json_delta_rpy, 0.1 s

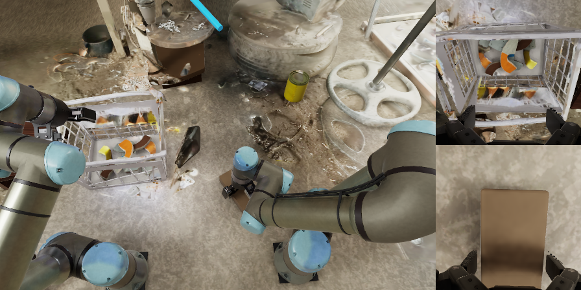R 280 -126 28, 7 4 -100, -49 87 0, 87. L 371 367 430, 50 0 -87, -1 100 0, 88. Camera -151 -43 1027, 55 -1 -83, -6 -100 -3

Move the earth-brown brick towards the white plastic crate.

{"right": {"position": {"x": 0.0, "y": 0.2, "z": 1.7}, "grip": 0.53}}
